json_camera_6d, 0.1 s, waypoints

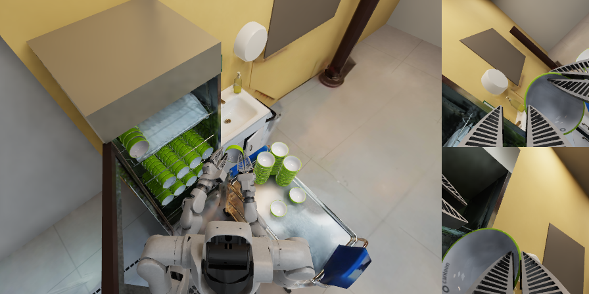R 120 32 1296, -13 -99 11, 97 -15 -20, 9. L 14 28 1246, 41 -69 60, 54 71 45, 34. Camera 1568, 0 -54 -84
{"right": {"position": [0.120, 0.032, 1.296], "rotation": [-0.217, -0.079, -0.973, 0.968, -0.146, -0.204], "gripper": 0.009}, "left": {"position": [0.014, 0.028, 1.246], "rotation": [0.737, -0.141, -0.661, 0.541, 0.709, 0.452], "gripper": 0.034}}

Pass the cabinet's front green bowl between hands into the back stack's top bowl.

{"right": {"position": [0.139, 0.032, 1.305], "rotation": [-0.210, -0.164, -0.964, 0.967, -0.178, -0.181], "gripper": 0.000}, "left": {"position": [0.009, 0.036, 1.238], "rotation": [0.742, -0.148, -0.654, 0.539, 0.712, 0.450], "gripper": 0.036}}
